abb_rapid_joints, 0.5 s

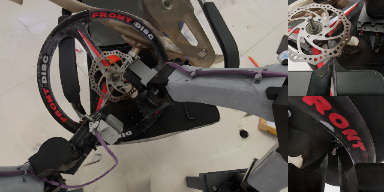R joints 45 111 67 -37 9 110, 268 -38 482, 22 -1 -97, -89 -41 -20, 17. L joints -57 94 8 82 -21 29, 250 67 584, 81 -59 -5, -53 -68 -51, 1. Camera 57 3 1044, 42 -8 -90, -9 -99 5
T_ROB_R: MoveAbsJ [44.8,110.6,66.9,-37.3,9.4,110.1], vmax, fine, tool0;
T_ROB_R: g_MoveTo 16.8;
T_ROB_L: MoveAbsJ [-56.9,93.9,8.4,82.5,-21.1,29.3], vmax, fine, tool0;
T_ROB_L: g_MoveTo 1.5;

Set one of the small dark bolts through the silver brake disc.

T_ROB_R: MoveAbsJ [45.4,111.7,67.7,-38.0,9.1,110.3], vmax, fine, tool0;
T_ROB_R: g_MoveTo 15.9;
T_ROB_L: g_MoveTo 1.9;
